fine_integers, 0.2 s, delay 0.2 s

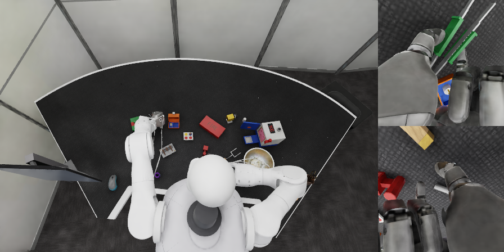R 306 -59 52, 21 -23 -95, -74 -67 0, 32, tips -53 -76 197, -50 -116 196, -28 -79 95, -8 -80 88, 11 -86 81. L 599 317 41, 46 40 -80, 65 -76 0, 28, tips -49 81 190, -49 120 192, -26 85 90, -5 87 85, 13 92 75. Camera 33 53 1293, 40 2 -92, 6 -100 0
30564,-5926,5205,27274,-12046,4409,3238,-5285,-7577,19659,-4962,-11617,19640,-2808,-7878,9468,-759,-8047,8843,1128,-8639,8091,59880,31668,4119,-26083,-9667,-8799,2811,-4869,8077,19012,-4867,11955,19157,-2645,8464,9041,-499,8715,8462,1273,9213,7507

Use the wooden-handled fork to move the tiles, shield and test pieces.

31972,-11232,4635,25912,-12726,5904,3408,-5285,-7580,19659,-4946,-11571,19628,-2814,-7889,9456,-759,-8047,8843,1128,-8639,8091,59879,31647,4118,-26071,-9665,-8798,2771,-4870,8076,19013,-4869,11961,19158,-2645,8464,9041,-498,8714,8464,1270,9217,7502
